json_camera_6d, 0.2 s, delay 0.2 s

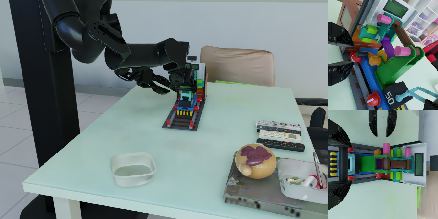R 89 -87 1344, 18 32 93, 97 8 -21, 64. L 16 -104 1514, 83 37 41, -17 87 -46, 29. Camera 556, 0 -93 -37
{"right": {"position": [0.089, -0.087, 1.344], "rotation": [0.143, -0.944, 0.296, 0.974, 0.081, -0.212], "gripper": 0.064}, "left": {"position": [0.016, -0.104, 1.514], "rotation": [0.526, -0.315, -0.790, -0.169, 0.872, -0.459], "gripper": 0.029}}

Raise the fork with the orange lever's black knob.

{"right": {"position": [0.089, -0.089, 1.343], "rotation": [0.143, -0.945, 0.294, 0.974, 0.082, -0.212], "gripper": 0.023}, "left": {"position": [0.032, -0.098, 1.521], "rotation": [0.537, -0.297, -0.789, -0.172, 0.877, -0.448], "gripper": 0.028}}
